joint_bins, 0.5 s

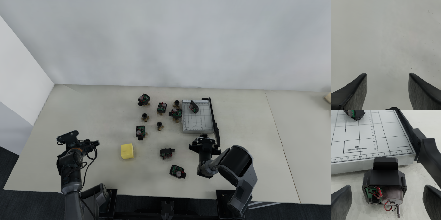R joints 49 106 -19 62 -53 -8, 298 -197 23, 83 -14 -54, -16 -99 1, 80. L joints 25 44 -29 -2 40 1, 197 386 171, 58 28 -77, 44 -90 0, 45. Camera -94 -2 937, 54 2 -84, 4 -100 0

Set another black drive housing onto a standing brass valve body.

119 142 124 113 124 139 203 128 128 128 128 128 128 117
